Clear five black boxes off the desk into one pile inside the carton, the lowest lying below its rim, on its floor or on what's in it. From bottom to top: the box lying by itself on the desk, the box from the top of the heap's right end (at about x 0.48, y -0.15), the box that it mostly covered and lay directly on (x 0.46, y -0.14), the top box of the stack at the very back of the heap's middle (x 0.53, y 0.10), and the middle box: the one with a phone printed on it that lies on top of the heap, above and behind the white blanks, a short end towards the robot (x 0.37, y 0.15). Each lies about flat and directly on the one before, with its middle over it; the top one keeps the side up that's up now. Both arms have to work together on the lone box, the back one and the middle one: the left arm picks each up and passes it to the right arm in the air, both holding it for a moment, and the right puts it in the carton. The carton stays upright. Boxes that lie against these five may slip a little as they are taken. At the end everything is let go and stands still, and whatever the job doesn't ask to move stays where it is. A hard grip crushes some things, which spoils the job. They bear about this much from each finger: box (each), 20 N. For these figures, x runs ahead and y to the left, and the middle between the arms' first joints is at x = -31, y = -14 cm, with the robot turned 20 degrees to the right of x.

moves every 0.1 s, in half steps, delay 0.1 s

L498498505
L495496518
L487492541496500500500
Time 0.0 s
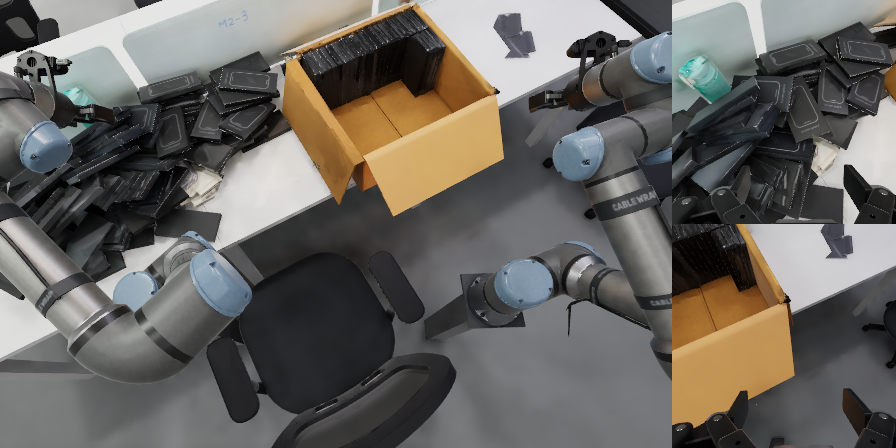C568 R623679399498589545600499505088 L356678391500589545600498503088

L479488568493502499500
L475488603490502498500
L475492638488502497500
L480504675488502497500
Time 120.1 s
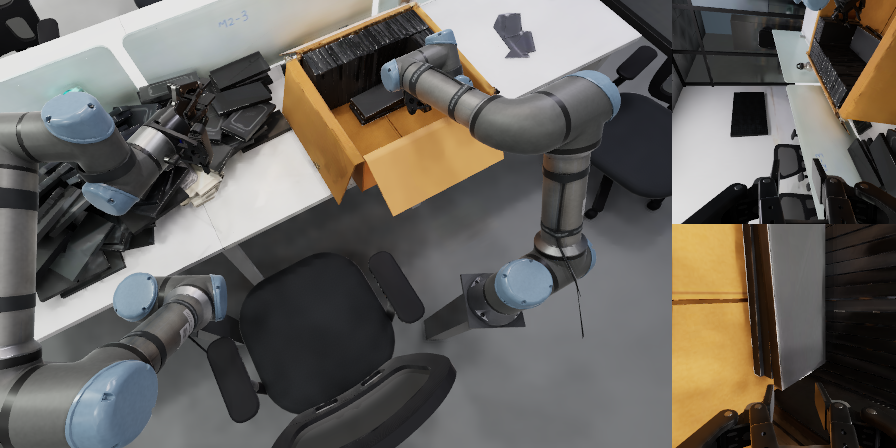C568 R561751481475572565466431564043 L431653394534521592493598481034

R474368450504494505500
R468368437506490508500
R461378415510482513500
R454380389512476519500
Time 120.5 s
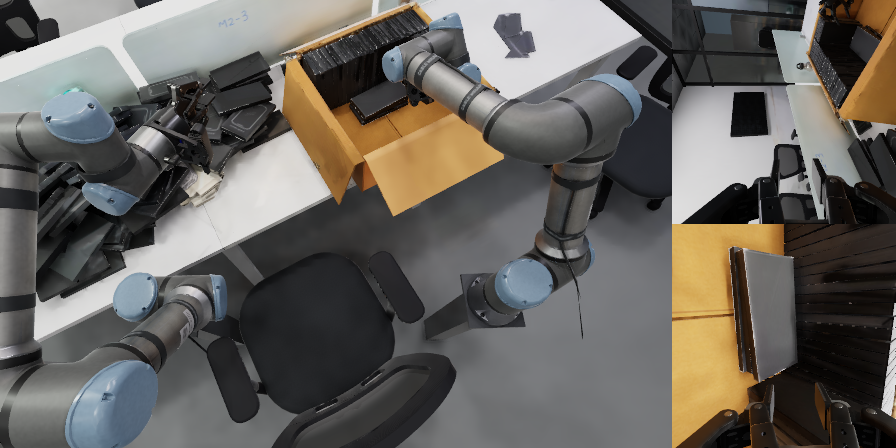C568 R557734474472570566466428561043 L431653394534521592493598481034

R447380368517468523500
R459410391513474520500
R458412383516472521500
R455412376517470523500
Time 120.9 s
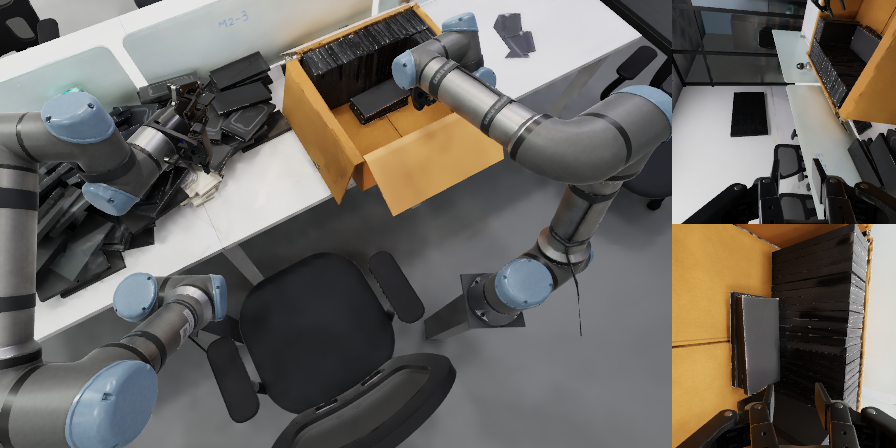C568 R552721460458563566466422553043 L431653394534521592493598481034

R449404363518466527500
R446396351519462529500
R458420383516470521500
R458418379517468523500
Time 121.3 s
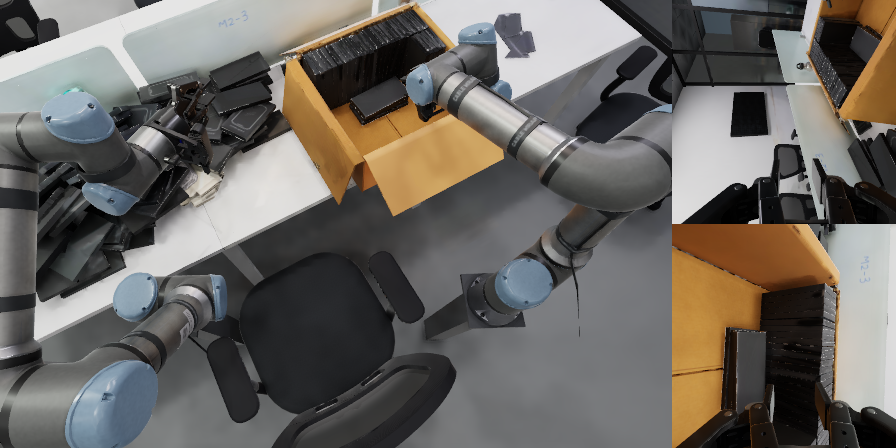C568 R546710445443552563468415542043 L431653394534521592493598481034

R456416373517468523500
R450406360518464527500
R447398349519462529500
R459420381516470521500
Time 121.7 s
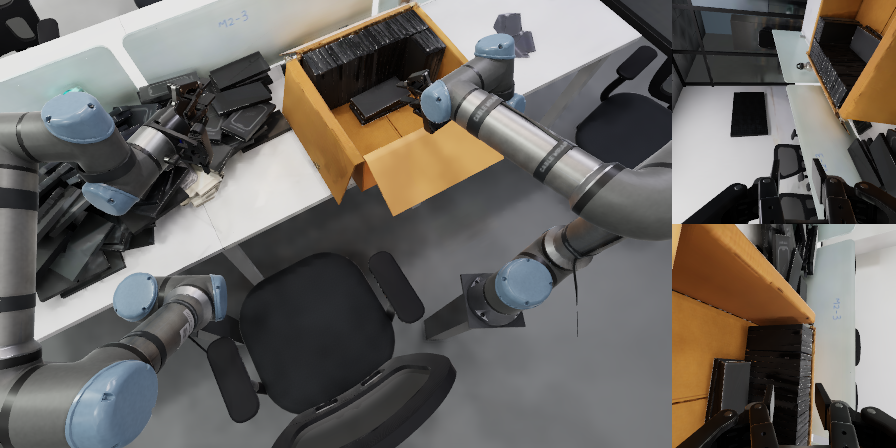C568 R540699430430542558472409532043 L431653394534521592493598481034

R458418379517470523500
R456416375517468523500
R453406361518464527500
R447398349519462529500
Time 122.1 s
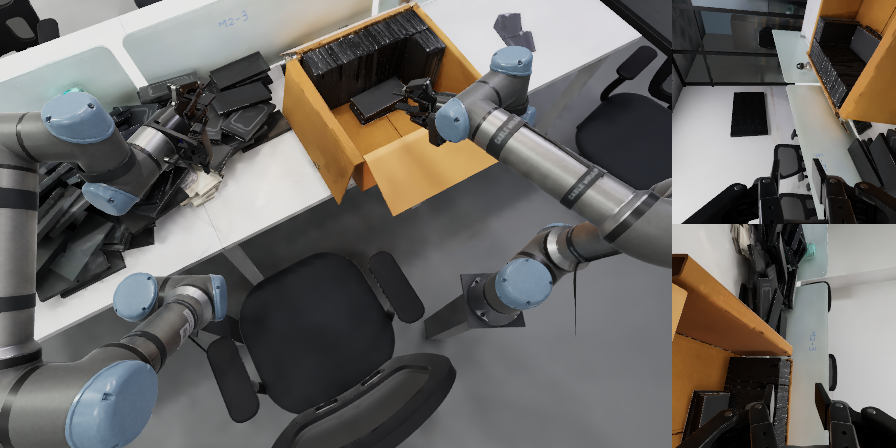C568 R534689415419530550478405521043 L431653394534521592493598481034

R461420380514470522500
R460418378514470522500
R458416374515468524494
R453406361518466527494
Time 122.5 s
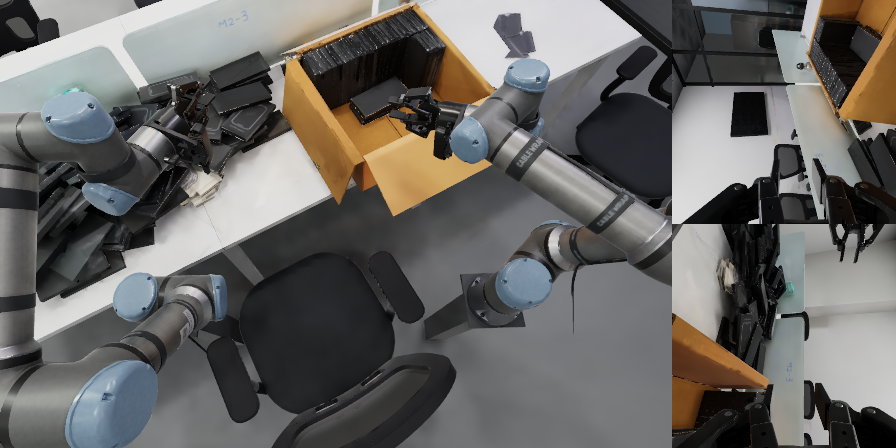C568 R529678399410518540485402512043 L431653394534521592493598481034

R450398350519462529494
R461420382514470522490
R460418378515470524500
R472444412512478517500
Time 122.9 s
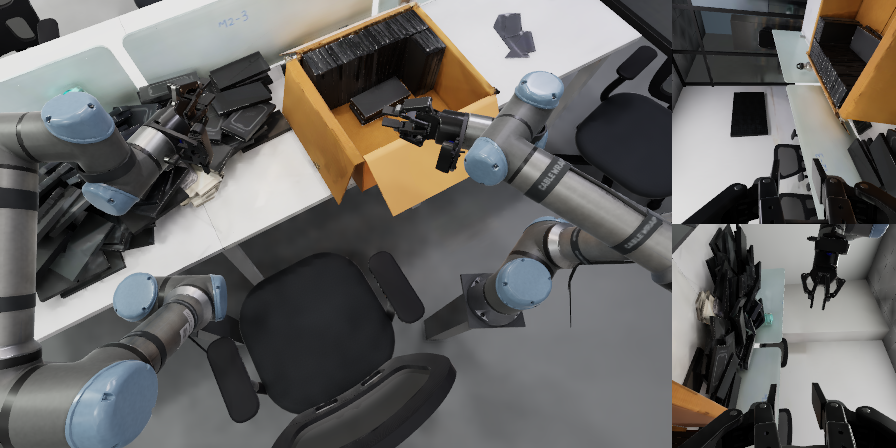C568 R523667383404506527495400503036 L431653394534521592493598481034

R482462438507484512500
R490478463505490507500
R496490480
R498496490
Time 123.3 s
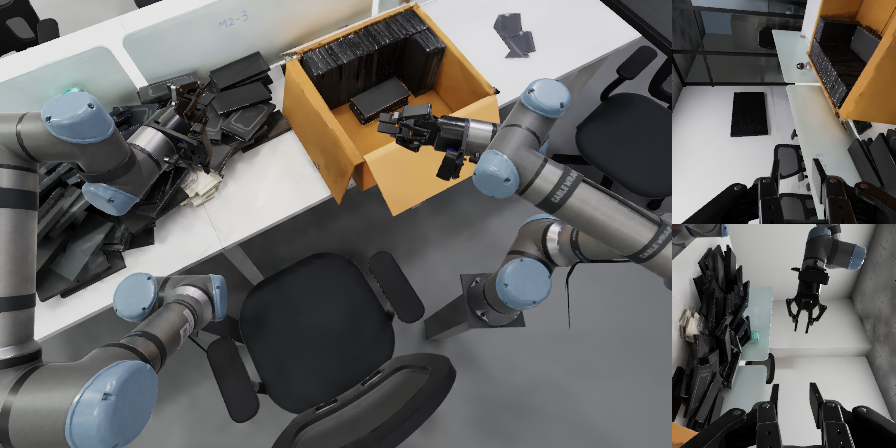C568 R521662376402500521500400500032 L431653394534521592493598481034

R499498494
hold
hold
hold
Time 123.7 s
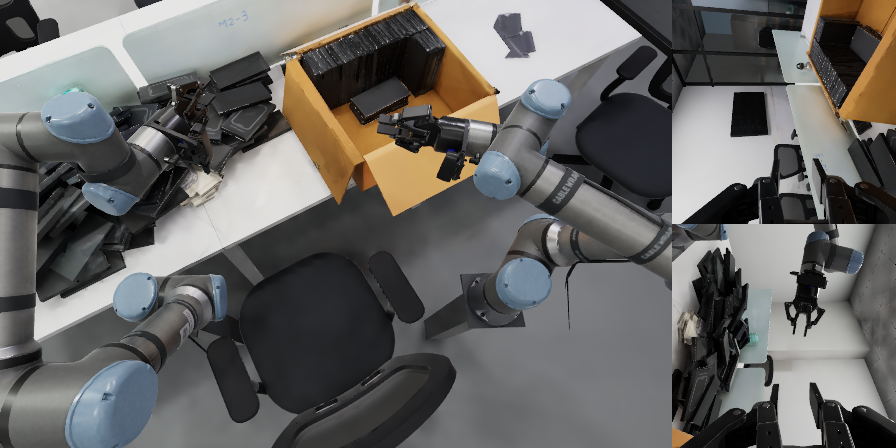C568 R520662375402500521500400500032 L431653394534521592493598481034

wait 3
L494504511498498501500
L480518544496492500500
L455540592491482500500
L425570648488468498500
L396608698485456500500
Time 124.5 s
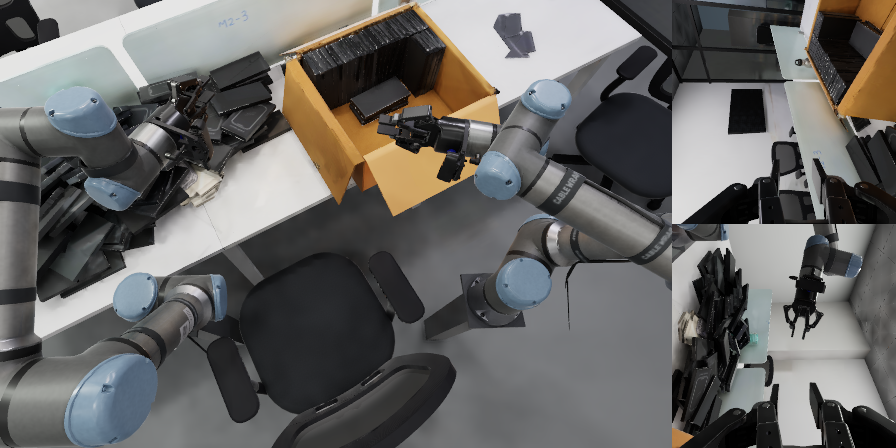C568 R521662375402500521500400500032 L428656400529523593494597478034

L412594667487462499500
L394626688485456500500
L377658702483448501500
L399634664486458502500
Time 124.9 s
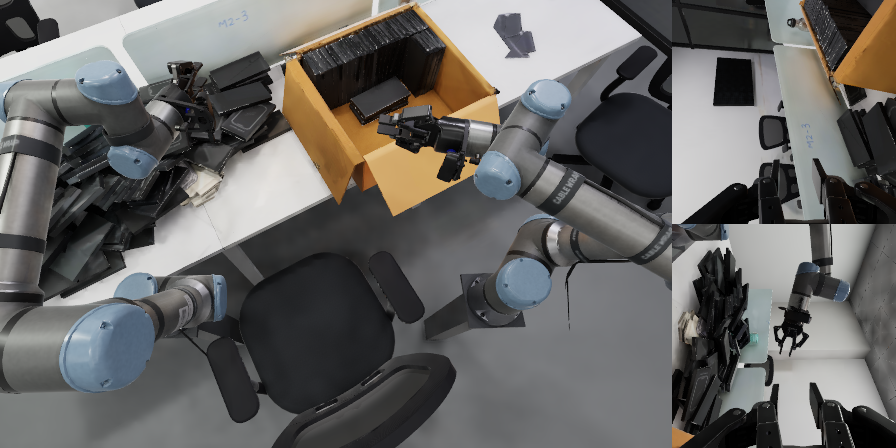C568 R521662375402500521500400500032 L416670423512529595499596471034

L382670676484450503500
L371700674485444505500
L396666637486454504500
L386694635487450506500
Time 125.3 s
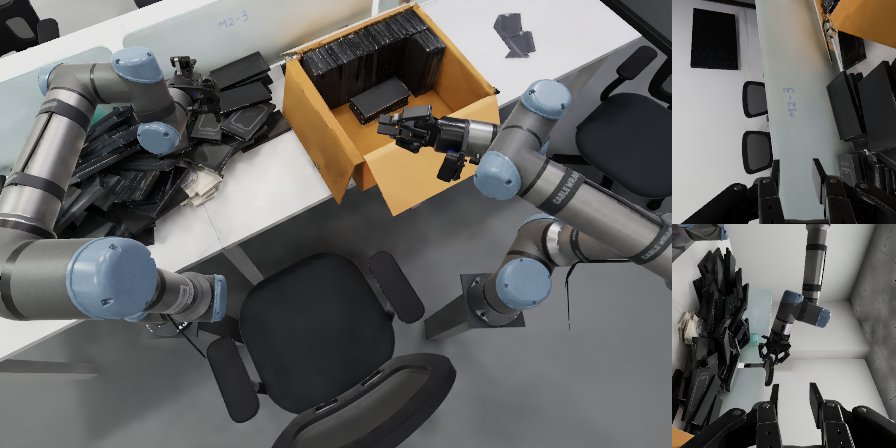C568 R521662375402500521500400500032 L401691445491536593505593465034

L383712621487448506500
L408670590489460505500
L405682578490458507500
L412676563490460507500
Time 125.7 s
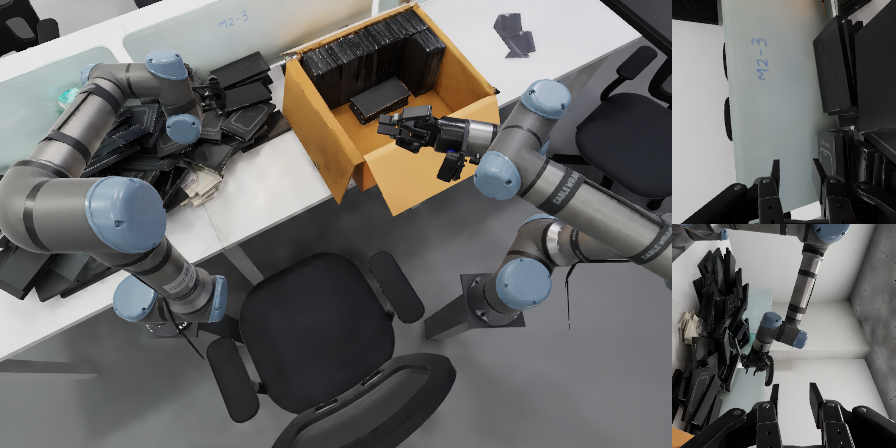C568 R521662375402500521500400500032 L388713458473540588510592461034

L419668550492462508500
L435636537494470507500
L458594523497480503500
L475556513499488503500
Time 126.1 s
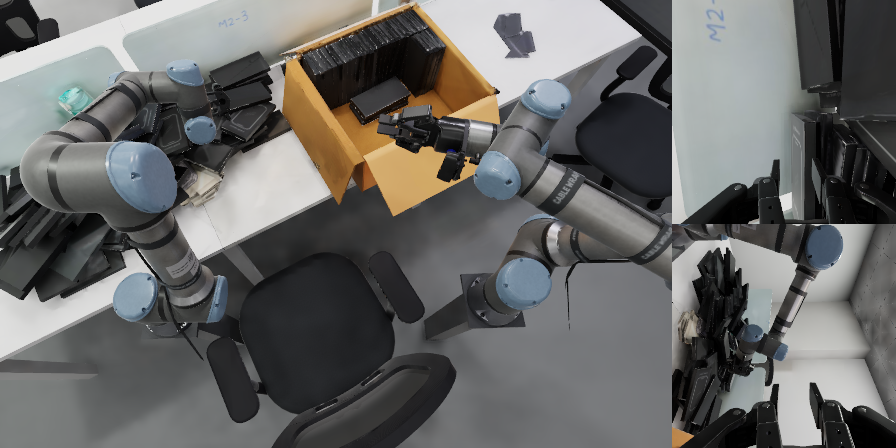C568 R521662375402500521500400500032 L379731464460542581513591460034

L487530506498494501500
L495514502
L498506501
hold
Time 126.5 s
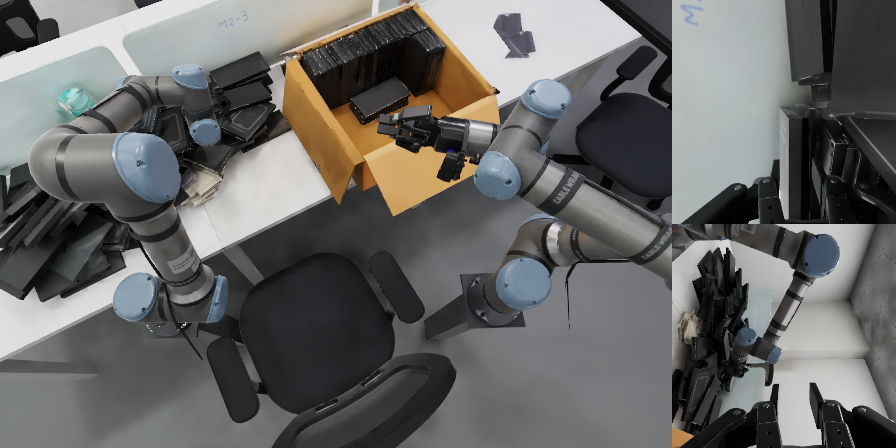C568 R521662375402500521500400500032 L378735464457542580513591460034

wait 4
L496500511
L490502517
L488504523
L485506526
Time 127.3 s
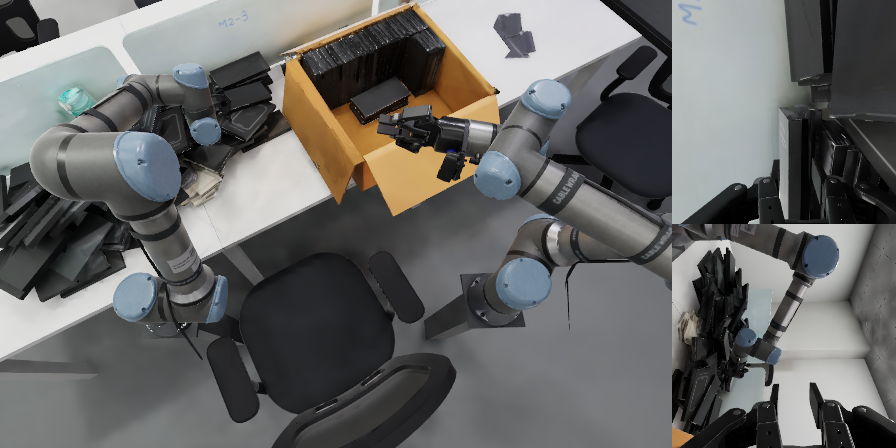C568 R521662375402500521500400500032 L377735466457542580513591460034

L483508527
L483508525
L485508522
L485508522
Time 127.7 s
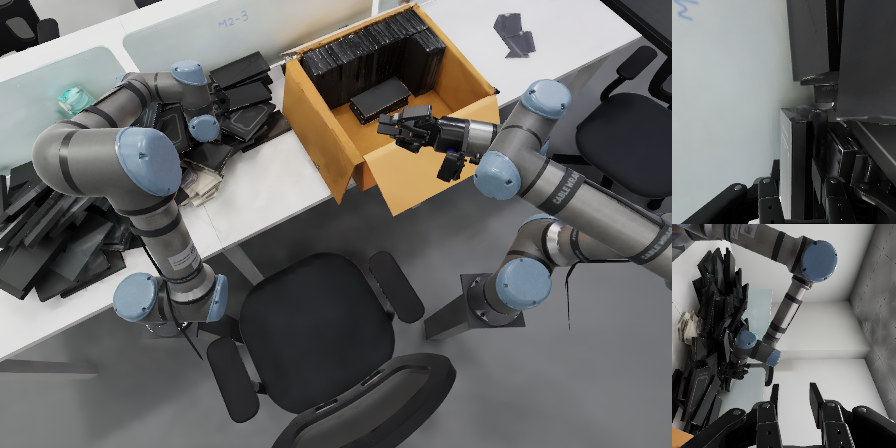C568 R521662375402500521500400500032 L376736469457542580513590460034

L486508519
L488508518
L489508516
L491508515
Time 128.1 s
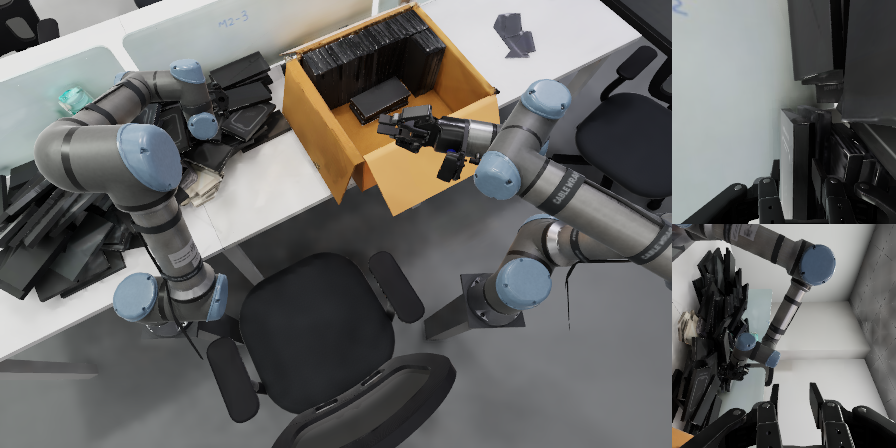C568 R521662375402500521500400500032 L374737471457542580513590460034

L491506515
L492504512
L493502509
L493502509
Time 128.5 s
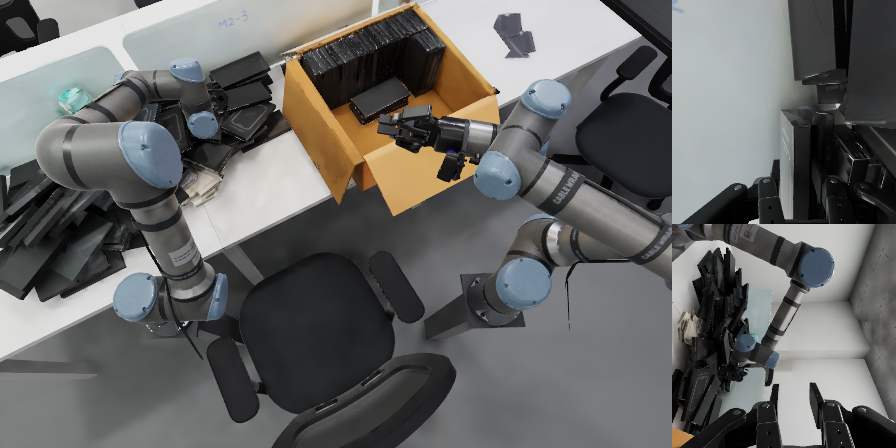C568 R521662375402500521500400500032 L374738472457542580513590460034

L494496507
L494492507
L495486509
L495482509
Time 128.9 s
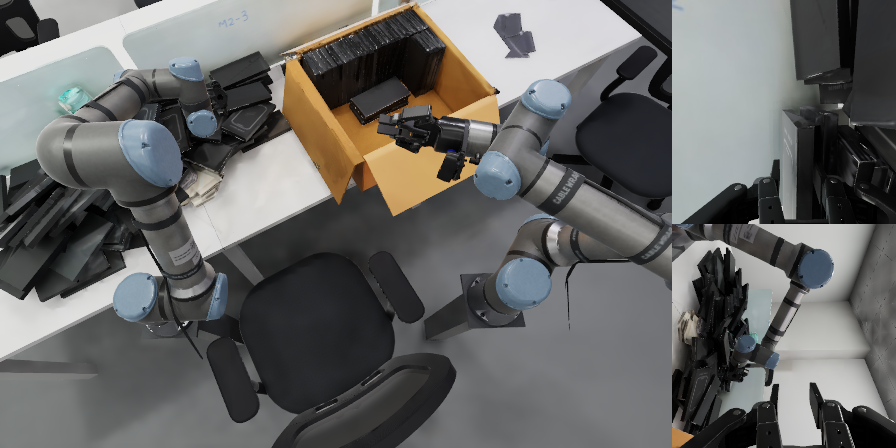C568 R521662375402500521500400500032 L373737473457542580513591460034

L497484508
L498488505
L499492503500500500476
L498496501500502500476
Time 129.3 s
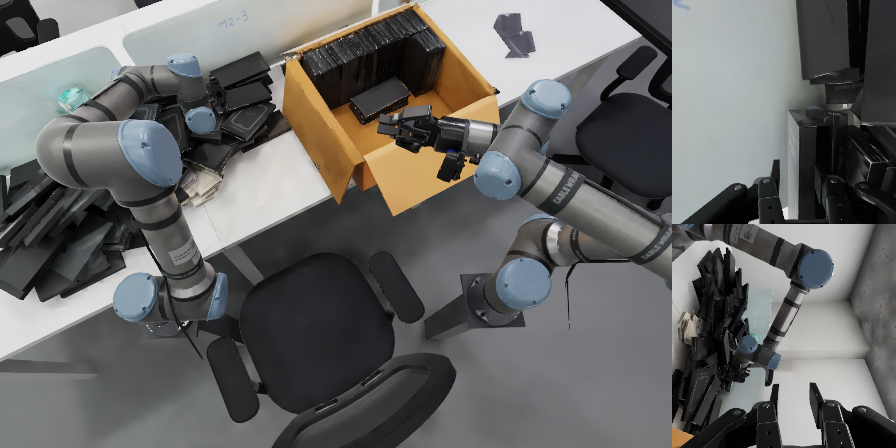C568 R521662375402500521500400500032 L373736474457542580513591460034

L499498498500502500476
hold
L499498498501500502485
hold
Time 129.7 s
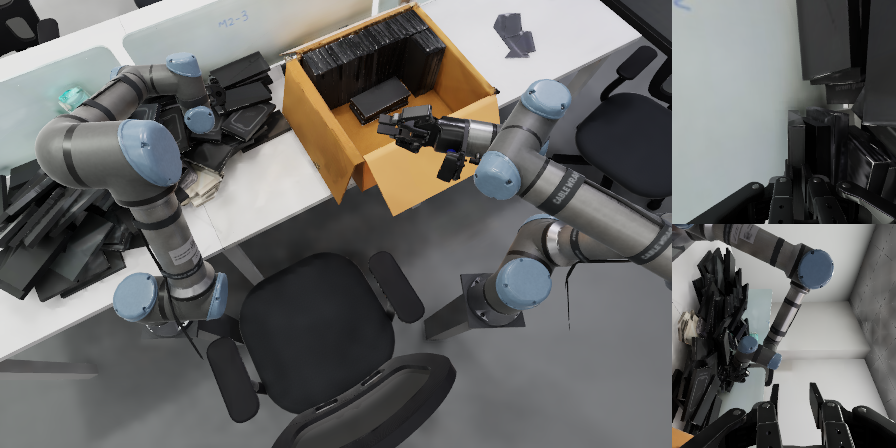C568 R521662375402500521500400500032 L373736475458542580513590459011

hold
hold
hold
hold
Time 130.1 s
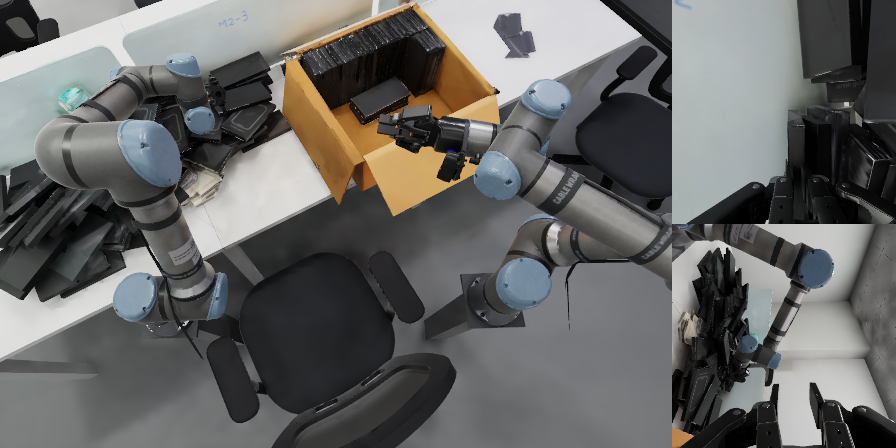C568 R521662375402500521500400500032 L372735474457541580513591460011

hold
L507476495
L513450490
L530420478
L545396467
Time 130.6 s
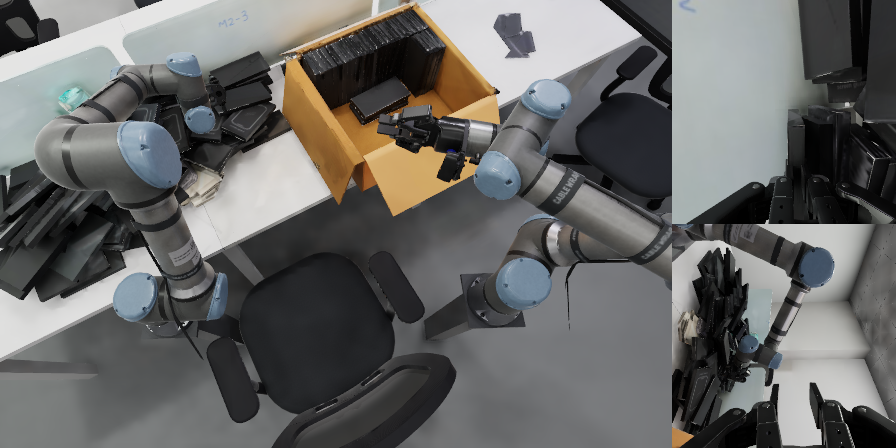C568 R521662375402500521500400500032 L373732473457542580512591460011

L561384456
L574376446
L583372440
L588370437
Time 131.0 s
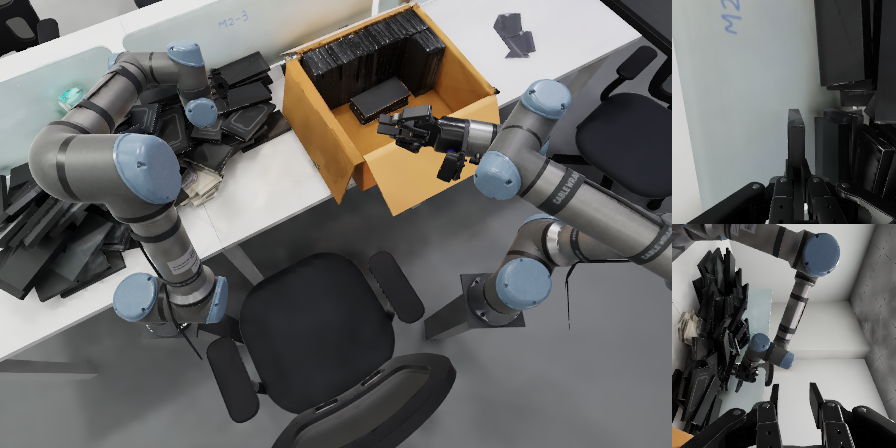C568 R521662375402500521500400500032 L381718468457542580512591460011

L589370435
L589368435
L568400451
L547430467
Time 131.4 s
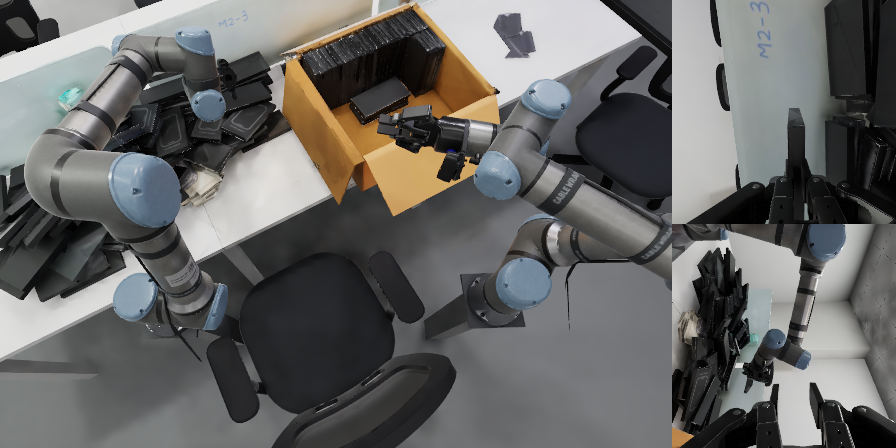C568 R521662375402500521500400500032 L392703460457542580512591460011

L526460480
L513480490
L505490496
L502494499
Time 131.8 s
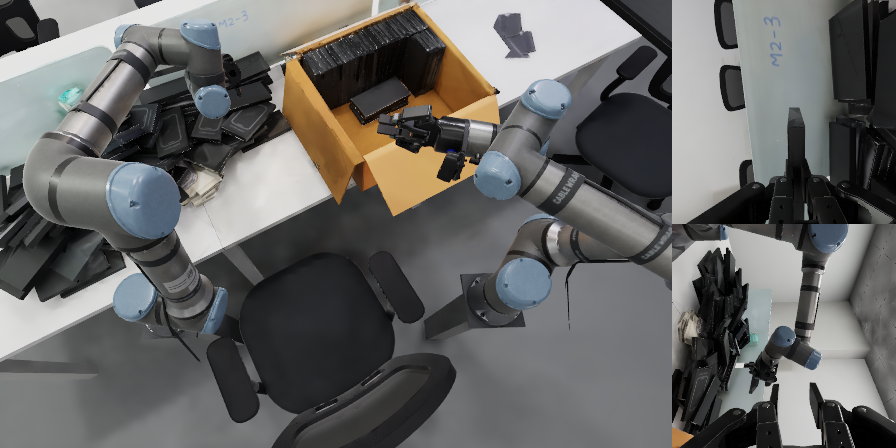C568 R521662375402500521500400500032 L395698458457541580512591460011

hold
hold
hold
hold
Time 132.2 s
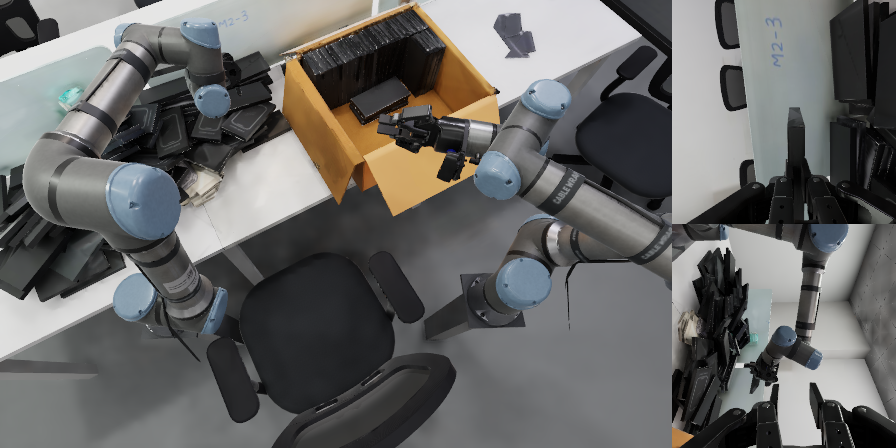C568 R521662375402500521500400500032 L395697458457541580513591460011

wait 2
L503502501501502497500
L514500503501506497500
L532498503501514493500
L555496502504522489500
L581490502505532487500
L608484499508542483500
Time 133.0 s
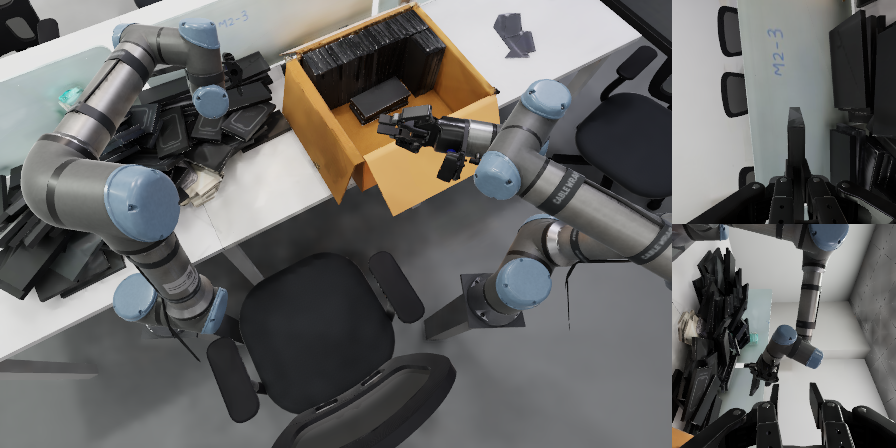C568 R521662375402500521500400500032 L400697459464542583513591460011

L634476492509552481500
L657468484511560480500
L676460469515568478500
L693450453516576478500
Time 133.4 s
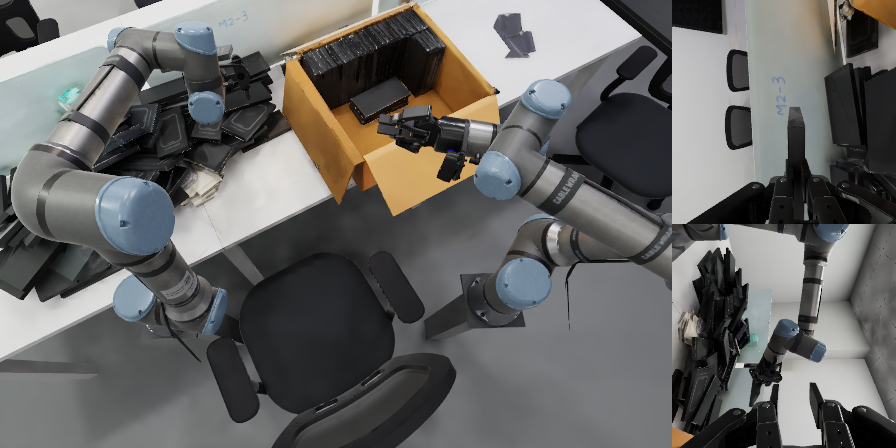C568 R521662375402500521500400500032 L416694458487540591512591461011

L707440434518582477500
L716430410521586478500
L721422386522590480500
L719418361524592481500
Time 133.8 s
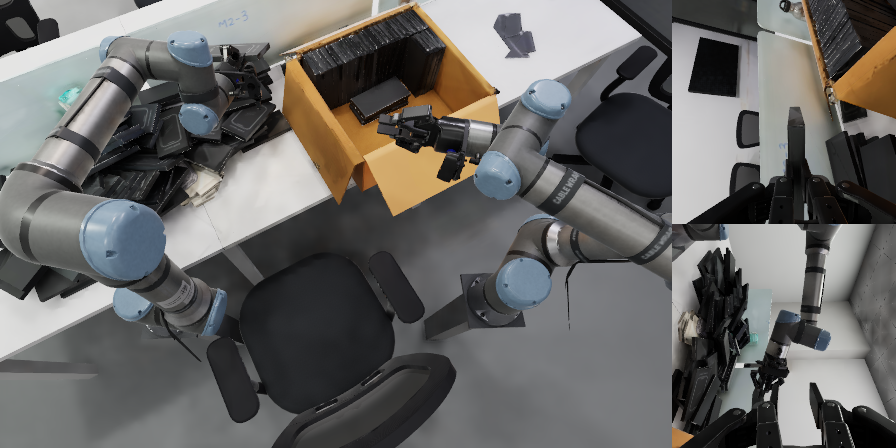C568 R521662375402500521500400500032 L441686450522532592509593465011

L665436384518572486500
L658436368520572487500
L652436349521574489500
L655432321526580489500
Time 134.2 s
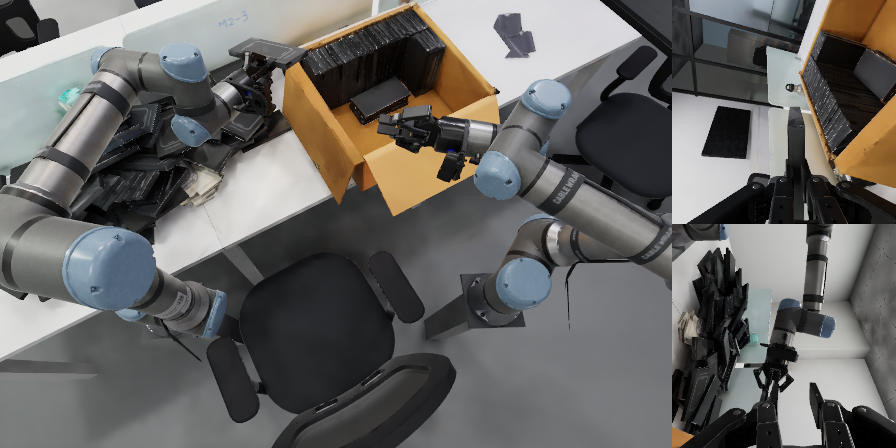C568 R521662375402500521500400500032 L463678435553522582504596471011

L653430296527586488500
L613446335522566490500
L602450324523566492500
L589456319522564495500
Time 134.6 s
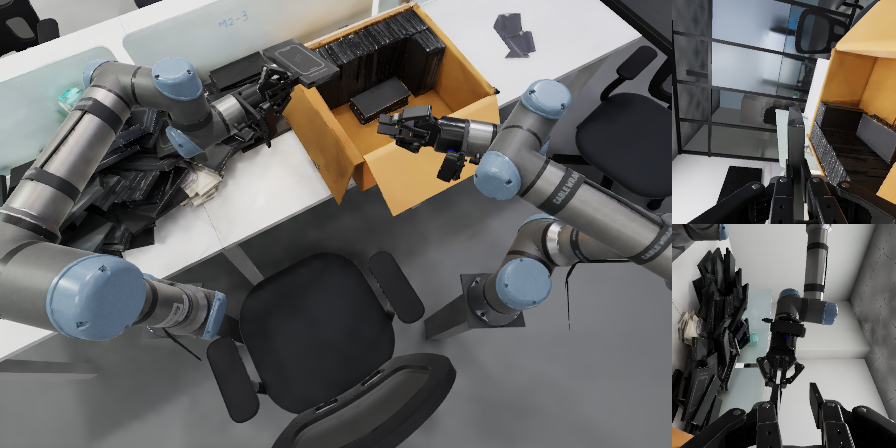C568 R521662375402500521500400500032 L480670413577511563501598481011

L583458305524568494500
L573464298524568496500
L560470303524564496500
L547476318523558497500
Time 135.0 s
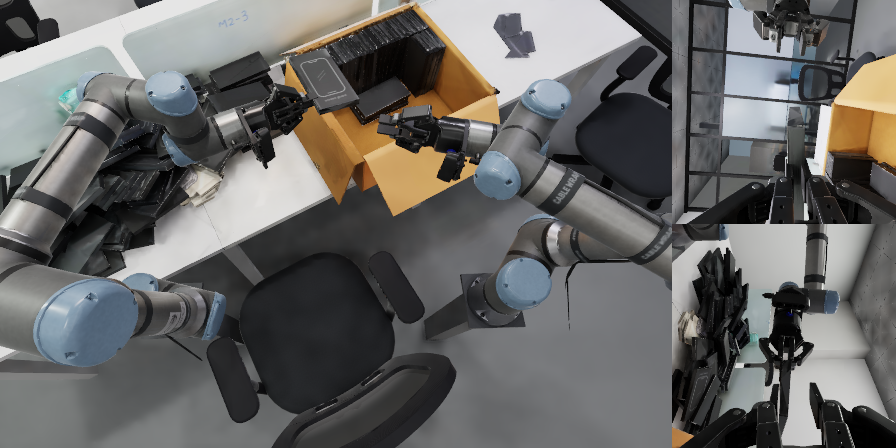C568 R521662375402500521500400500032 L489664391592504540500600490011

L533484341518550496500
L523490372514540498500
L514494407510530498500
L509498440506520499500
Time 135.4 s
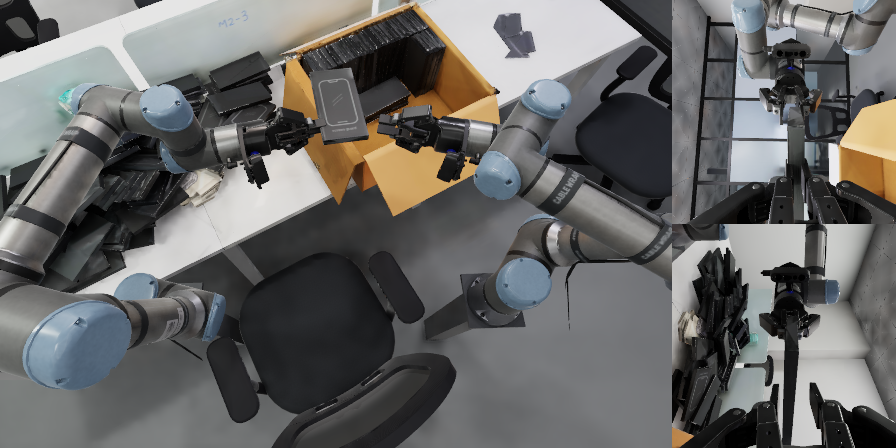C568 R521662375402500521500400500032 L493662373598501521500600498011

L505500465504512500500
L503500481502506499500
L502502490
L502502495
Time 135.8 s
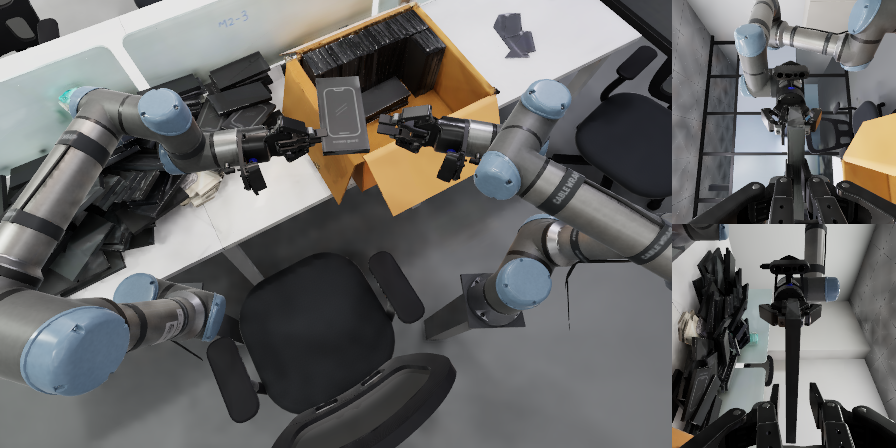C568 R521662375402500521500400500032 L494662369599500516500600500011

L501502497
hold
hold
hold
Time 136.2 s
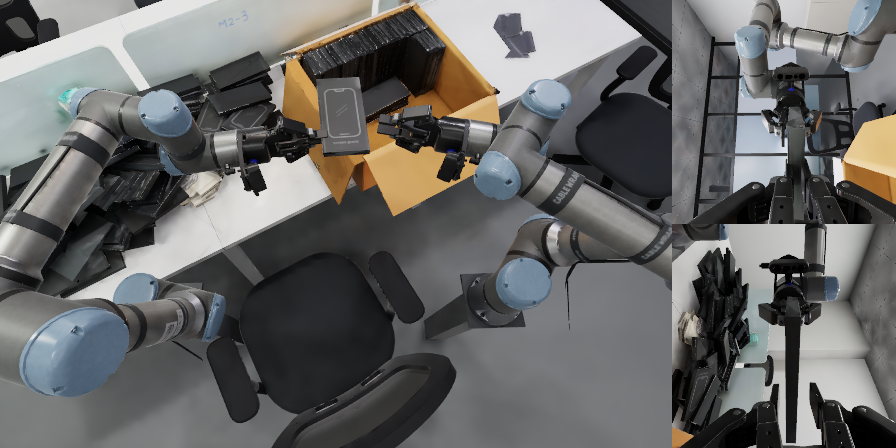C568 R520662375402500521500400500032 L494662368599500516500600500011

hold
R475500507498502501500
R427502517498502505500
R400504522496502506500
R412502519496502506500
R436500513
R464500507
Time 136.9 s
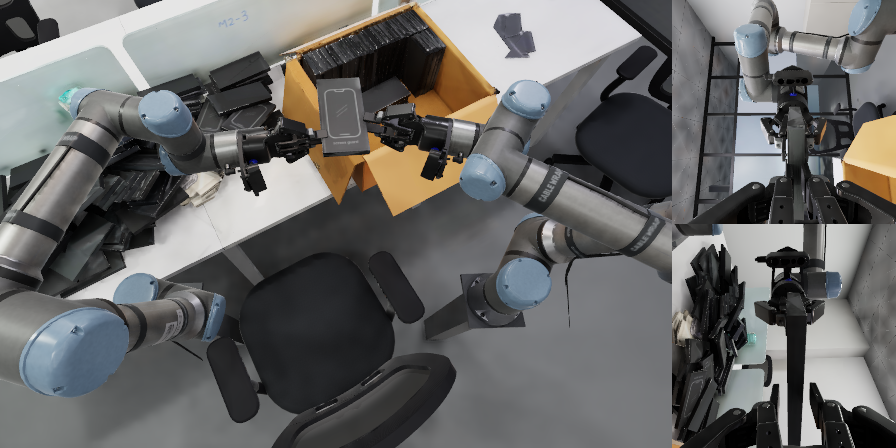C568 R510663378402498522502400501032 L494662368599500516500600500011

R480498504
R490498502
R495498502
hold
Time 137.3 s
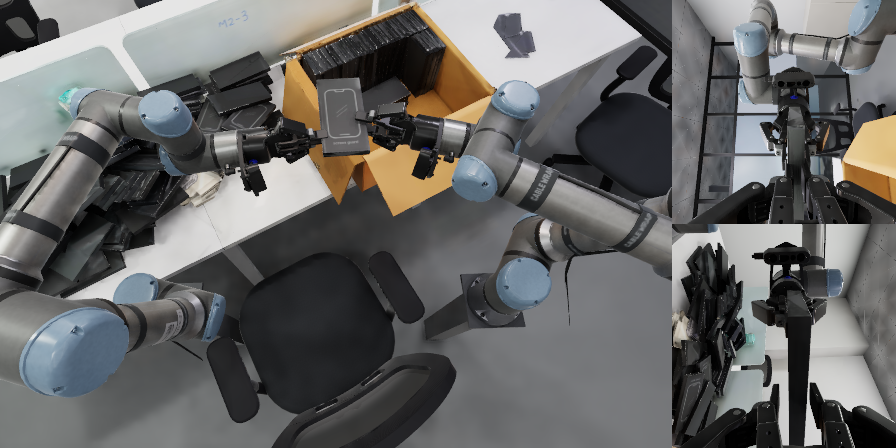C568 R508663378402498522503400502032 L494662368599500516500600500011

hold
hold
R502500499500500500484
R502500499500500500484
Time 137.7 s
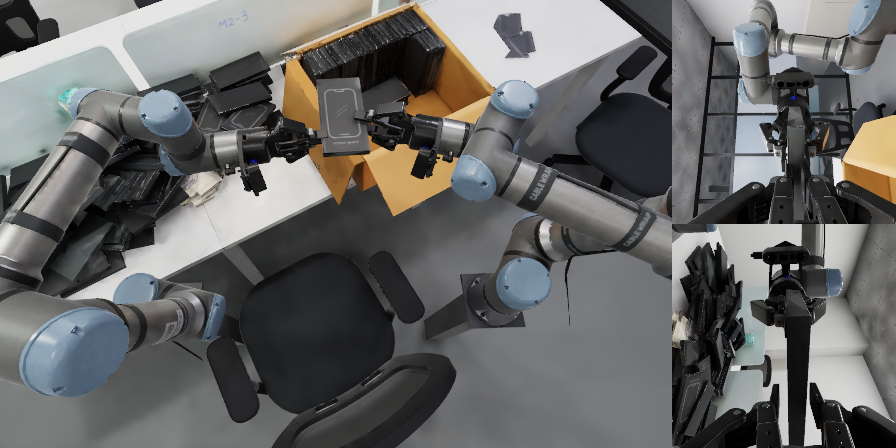C568 R508663378402498522503400502032 L494662368599500516500600500011

R502500499500500500484
hold
hold
hold
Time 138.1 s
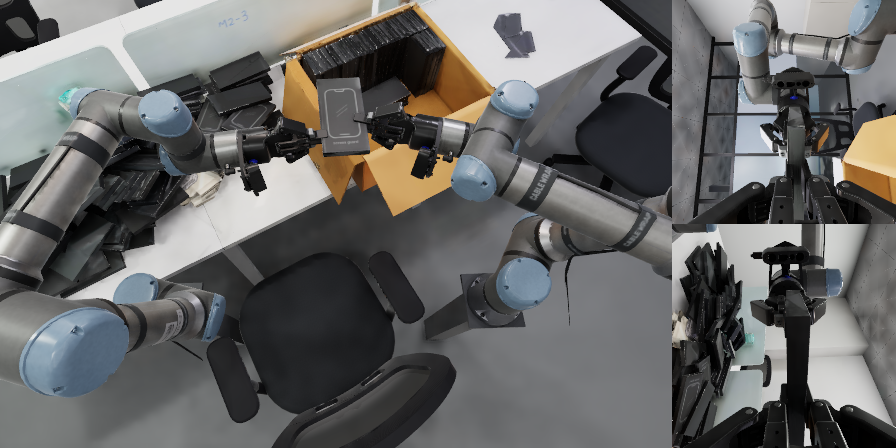C568 R508662378402497522503400502016 L494662368599500516500600500011

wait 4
R500502500500500500505
R500502500500500500505
hold
hold
R500500500500500500495
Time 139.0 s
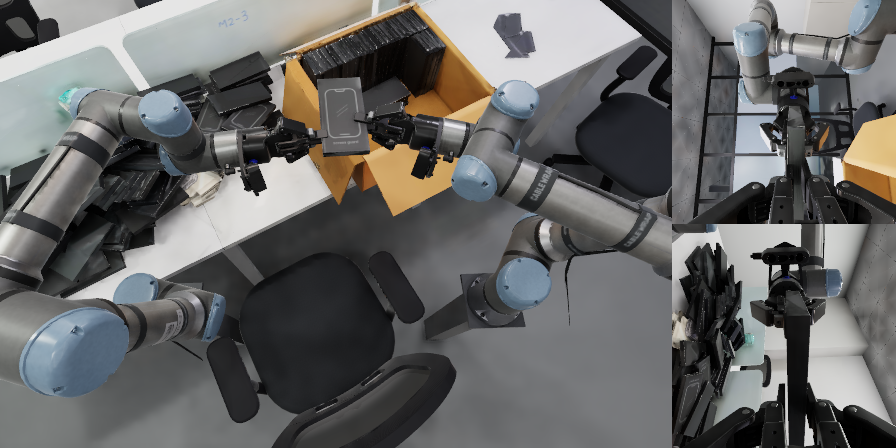C568 R508662378402498522503400502021 L494662368599500516500600500011

R500500500500500500495
R500500500500500500495
hold
hold
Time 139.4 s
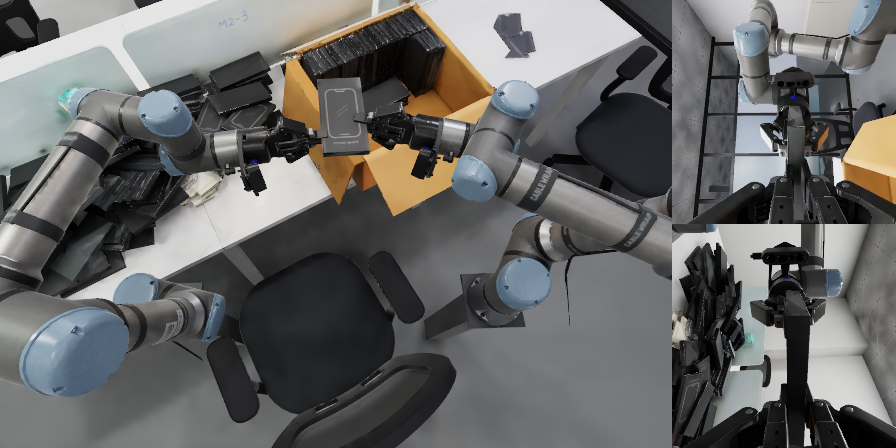C568 R508662378402497522503400502016 L494662368599500516500600500011

hold
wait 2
L499500498500500500540
L499500498500500500540
L499500498500500500540
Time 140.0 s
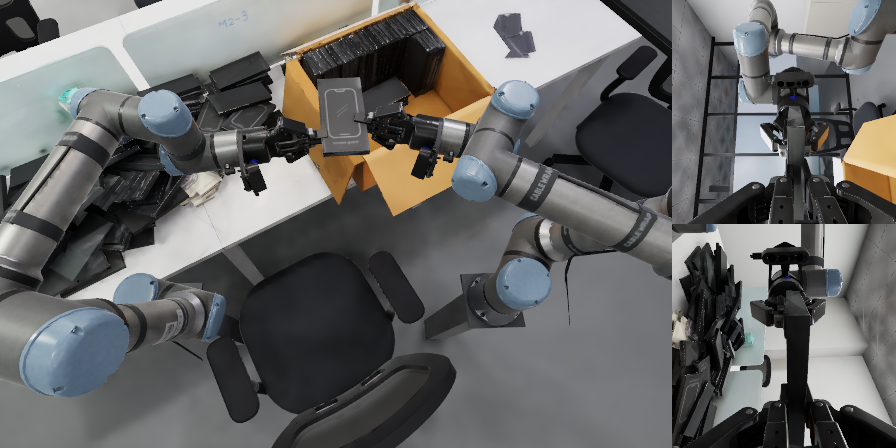C568 R508662378402497522503400502016 L494662368599500516500600500011

L499500498500500500540
L500500500500500500540
L500500500500500500527
L463476494500488500512
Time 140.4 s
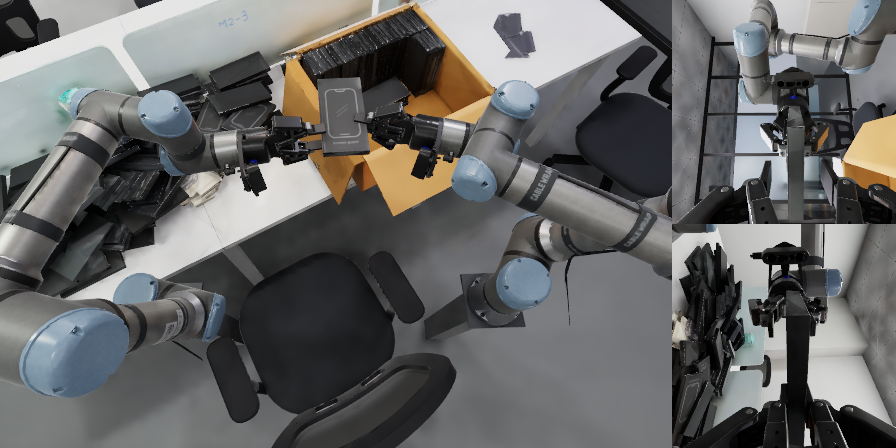C568 R508662378402497522503400502016 L494662368599500516500600500050

L424452490500478500512
L393430494498464505500
L373418499498454510493
L370414507495446513481
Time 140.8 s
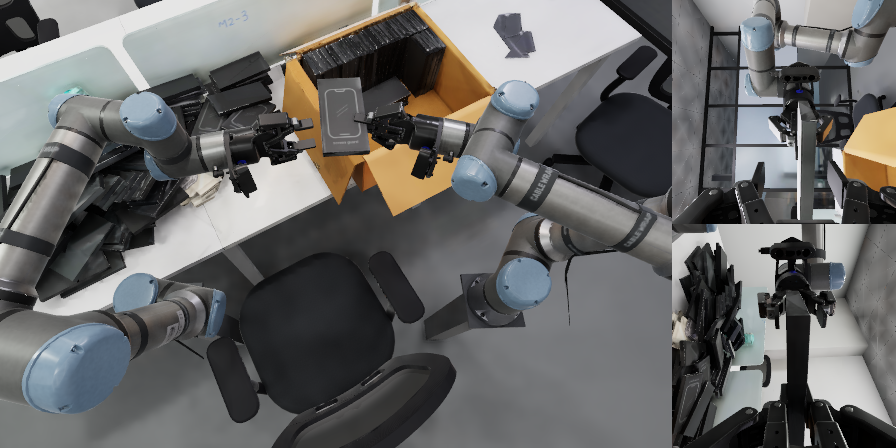C568 R508662378402497522503400502016 L484656368597501526499600499062

L370410513493442518482
L373412518491440519472
L374412520490440522476
L404434516492454517485
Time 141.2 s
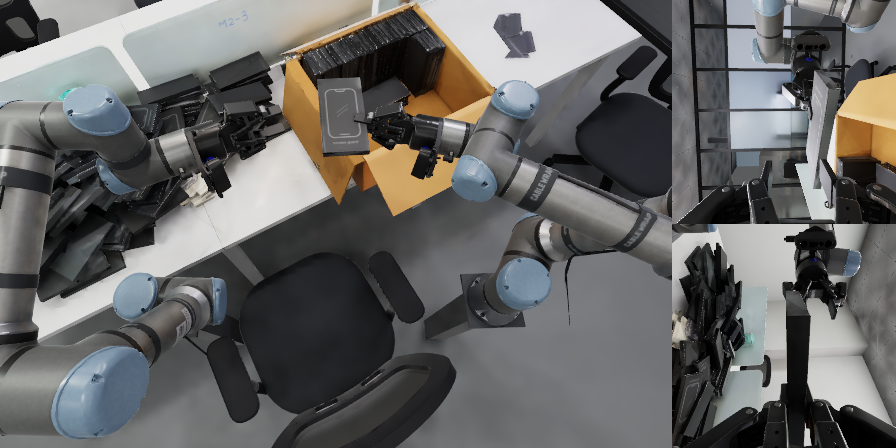C568 R508662378402497522503400502016 L469646370587509548493600495044

L434454509496470511490
L463474505498484505495
L481486502499492503500
L492492501
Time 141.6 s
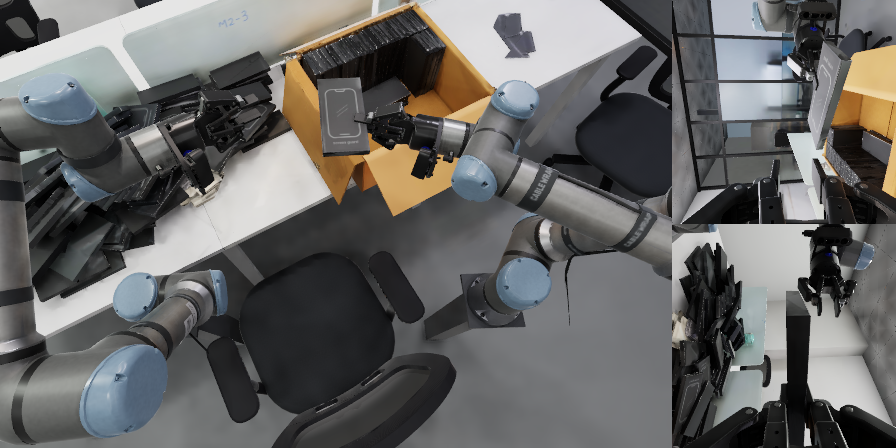C568 R508662378402497522503400502016 L461640371580514559489599491034

L496496502
L498496501
hold
hold
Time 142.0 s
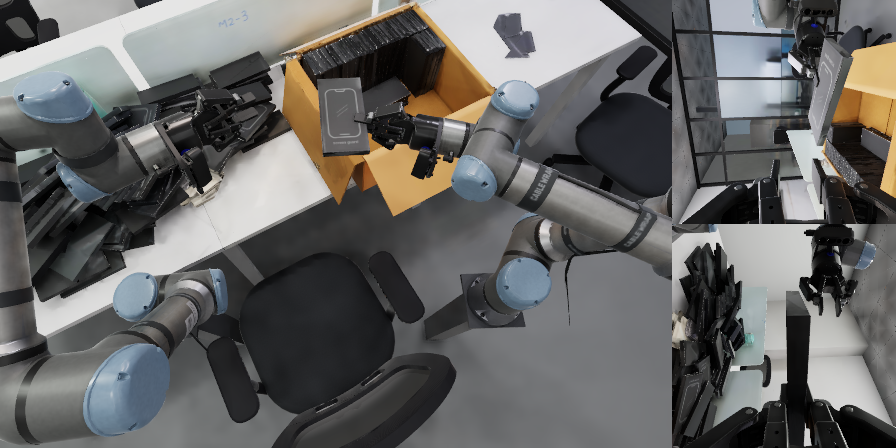C568 R508662378402497522503400502016 L460640371579514559489599491034

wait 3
R498504512499504498500
R496514541496512495500
R492532586488526488500
R492552641481544482500
